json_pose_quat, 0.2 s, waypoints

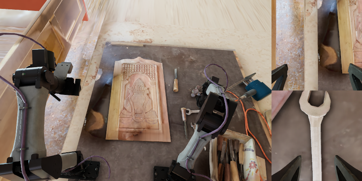R 371 -426 30, 2 -21 -98, -99 -13 1, 50. L 276 274 307, 47 0 -88, 0 -100 0, 90. Camera -90 -30 874, 55 2 -83, 7 -100 3
{"right": {"position": [0.371, -0.426, 0.030], "rotation": [0.071, 0.749, -0.654, 0.077], "gripper": 0.050}, "left": {"position": [0.276, 0.274, 0.307], "rotation": [0.000, 0.970, 0.002, 0.242], "gripper": 0.090}}

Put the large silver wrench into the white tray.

{"right": {"position": [0.367, -0.424, 0.016], "rotation": [0.068, 0.756, -0.647, 0.071]}}
